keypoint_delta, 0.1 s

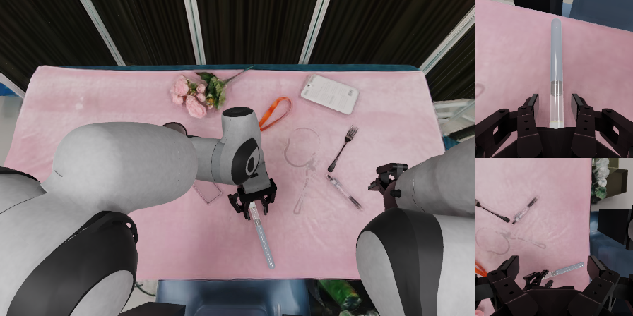R 258 537 92, 1 100 4, -7 4 -100, 85. L 52 831 145, 16 83 -53, -96 0 -29, 42. Camera 866, 0 94 35, 100 0 0

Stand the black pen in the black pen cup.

L513477512510498498500498499
